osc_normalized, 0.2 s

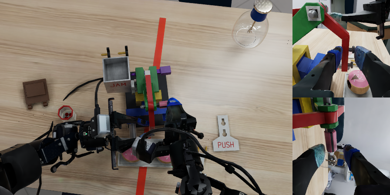R 285 -52 198, 92 28 -28, 29 3 96, 26. L 240 -8 143, 20 -97 12, -98 -21 0, 19. Camera 60 -25 895, 32 4 -95, 12 -99 0

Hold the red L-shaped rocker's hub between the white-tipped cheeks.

[0.010, 0.000, 0.007, 0.048, -0.217, -0.001, 0.46, 0.000, 0.000, 0.000, 0.000, 0.000, 0.000, 0.94]
